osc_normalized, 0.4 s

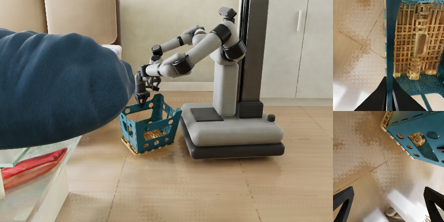R 365 -288 277, 15 55 -82, 37 74 56, 89. L 436 -85 223, -3 -5 -100, -43 90 -3, 5. Camera 488 1797 878, -10 -93 -34, -99 10 0

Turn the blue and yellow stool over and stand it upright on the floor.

[0.000, 0.000, 0.000, 0.000, 0.000, 0.000, -0.98, -0.058, 0.072, 0.275, -0.287, -0.052, -0.056, 1.00]
